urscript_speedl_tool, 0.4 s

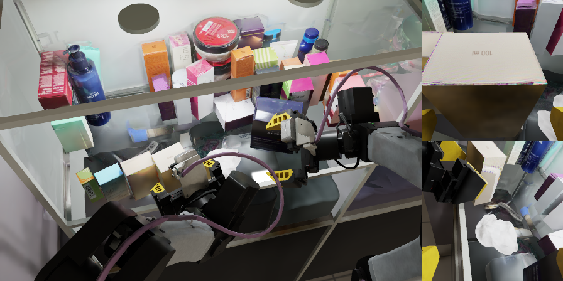R 125 686 439, -91 39 14, 3 -28 96, 94. L -62 736 404, -45 39 80, 86 -3 50, 92. Camera 820, 0 83 56, 100 0 0

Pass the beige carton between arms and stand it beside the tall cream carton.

speedl(in_tool([0.000, 0.000, 0.000, 0.00, 0.00, 0.00]), a=5) # right
rq_move(1) # right
speedl(in_tool([0.028, -0.005, -0.080, -0.01, -0.01, 0.01]), a=5) # left
rq_move(7) # left
